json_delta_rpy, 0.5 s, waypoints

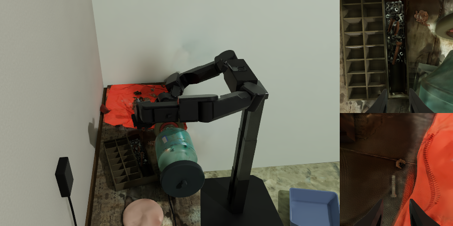R 489 -34 61, 44 6 -90, 16 -99 2, 29. L 550 289 262, 8 -36 -93, -98 -20 0, 24. Camera 559 1501 1177, -10 -82 -56, -99 12 0

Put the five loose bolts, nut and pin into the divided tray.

{"right": {"position": {"x": 16.3, "y": 3.2, "z": -45.1}, "rotation": {"roll": 0.5, "pitch": 1.5, "yaw": -0.5}, "grip": 0.31}, "left": {"position": {"x": 0.2, "y": 0.1, "z": -0.2}, "grip": 0.26}}
